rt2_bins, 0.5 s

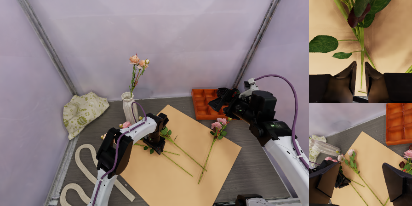R 366 -256 317, 92 21 -34, 0 -86 -51, 89. L 311 22 26, -2 4 -100, 76 -65 -4, 17. Camera -73 48 831, 69 -2 -73, -6 -100 -3

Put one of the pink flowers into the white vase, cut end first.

0 128 128 128 128 128 128 0 128 128 128 128 128 128 209
